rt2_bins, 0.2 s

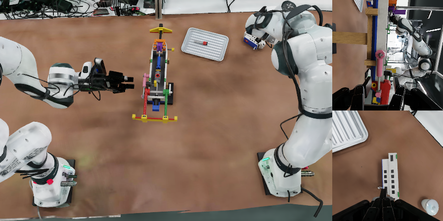R 683 -546 112, 34 0 -94, 66 -71 24, 0. L 332 144 252, -5 -100 -3, 6 -4 100, 49. Camera -271 20 1221, 43 -2 -90, -4 -100 0

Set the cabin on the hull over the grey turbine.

0 131 128 123 128 128 128 255 128 128 128 128 128 128 111
